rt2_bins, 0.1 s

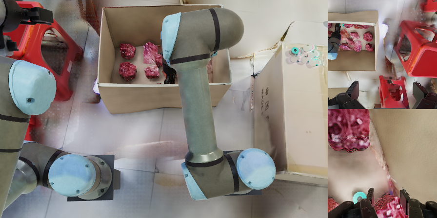R 456 -54 104, -48 -3 -88, -83 35 44, 47. L 368 322 814, 48 0 -88, 0 100 -1, 88. Camera -47 4 1377, 29 -1 -96, -4 -100 0

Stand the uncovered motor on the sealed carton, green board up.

0 130 127 129 121 127 115 119 128 128 128 128 128 128 0
